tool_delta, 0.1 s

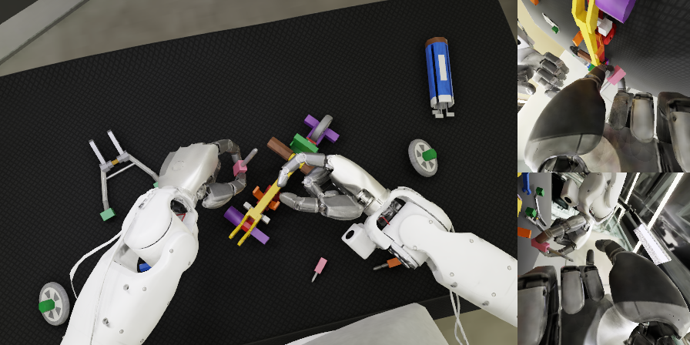R 37 753 173, -98 -4 -20, 21 -26 -94, 12, tips -39 -86 192, -37 -104 192, -20 -77 100, 0 -78 94, 18 -84 82. L -33 851 233, 59 79 19, -32 1 95, 15, tips -41 84 191, -41 109 192, -22 77 101, -3 78 96, 16 84 85. Camera 940, 0 97 26, 100 0 0

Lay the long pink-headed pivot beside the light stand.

R500500500500500500502t500500500i500500500r500500500l500500500 L525526527502535512485r500500500
